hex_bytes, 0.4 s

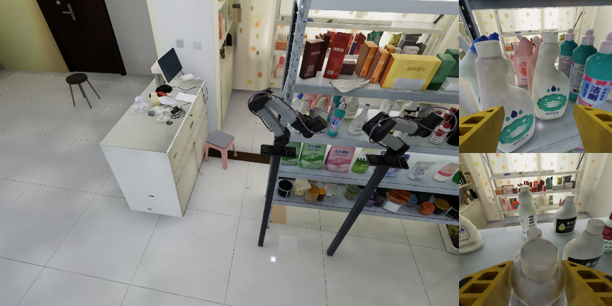R 1055 848 1186, 22 19 96, 97 4 -23, 47. L 488 853 1200, 39 9 92, 92 2 -39, 72. Camera 1031, 0 69 72, 100 0 0

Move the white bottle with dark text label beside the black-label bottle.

78C8267FA7C07EA84FBAC8008008008008008003AC
